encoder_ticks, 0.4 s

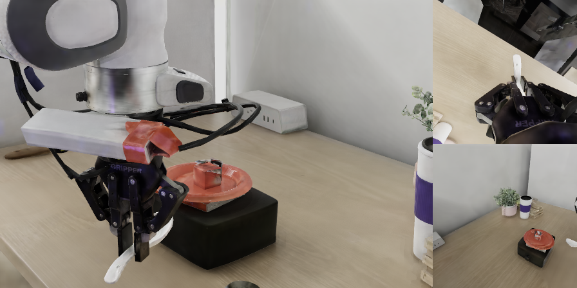R joints 7 4 -4 -150 2 154 -26, 430 27 83, -1 0 -100, -46 89 0, 18. Camera 103 -537 426, 59 74 -32, 78 -62 0
2133,2094,2006,336,2066,3806,1750,18

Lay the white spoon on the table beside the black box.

2134,2085,2005,330,2065,3806,1749,0
